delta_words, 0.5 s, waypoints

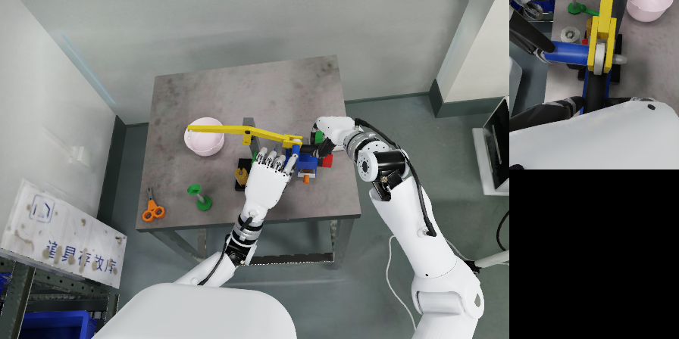R 21 745 432, -69 73 1, -1 -2 100, 20, tips -39 129 188, -45 168 207, -50 121 152, -70 125 143, -91 130 136. L -16 717 395, 68 12 72, 16 -99 2, 16, tips 22 102 201, 22 154 212, 33 118 159, 55 122 155, 77 127 151. Camera 908, -13 88 46, 99 15 0

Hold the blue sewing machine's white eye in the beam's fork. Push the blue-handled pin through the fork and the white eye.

R left 2 down 3 near 1 tipnear 1 open 15t500497501i500503500 L left 2 down 4 away 2 tipnear 1 ccw 1 open 18t500496501i500505501
